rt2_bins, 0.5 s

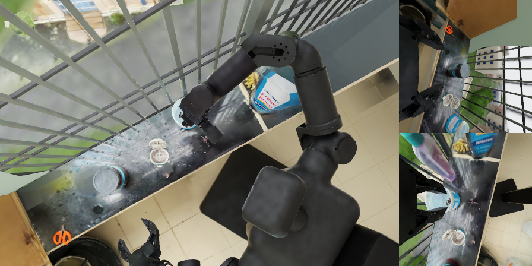R 400 -127 174, 7 -2 -100, 27 96 0, 43. L 375 349 230, 79 -19 -59, -26 -97 -4, 103. Camera 286 9 1407, 5 -8 -100, -85 -53 0

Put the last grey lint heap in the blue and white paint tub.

0 68 147 58 130 136 116 145 128 128 128 128 128 128 0
